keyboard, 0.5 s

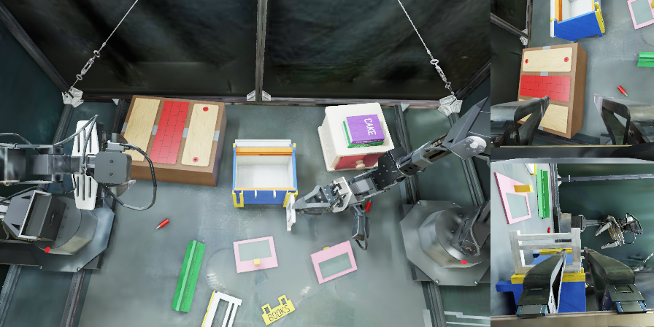R 110 677 200, -95 1 -32, -2 -100 1, 22. L -244 552 253, 43 83 36, -2 41 -91, 59. Camera 792, -1 91 42, 100 1 0

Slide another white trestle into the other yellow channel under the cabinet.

R> d37 r2 w9 k2 q1 l1 L> d26 f25 s34 k3 e1 j5 x4
